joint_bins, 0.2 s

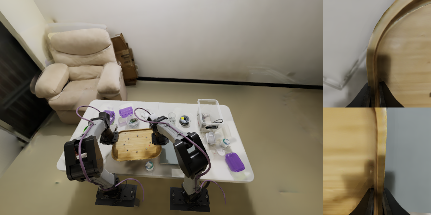R joints 33 103 72 -59 1 26, 266 -27 90, 1 -2 -100, 14 -99 2, 8. L joints 17 92 58 -56 1 10, 255 277 86, 1 -2 -100, 14 -99 2, 8. Camera -83 -49 875, 64 3 -77, 5 -100 1

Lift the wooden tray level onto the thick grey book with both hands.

98 111 109 131 129 104 0 89 129 129 128 128 94 0
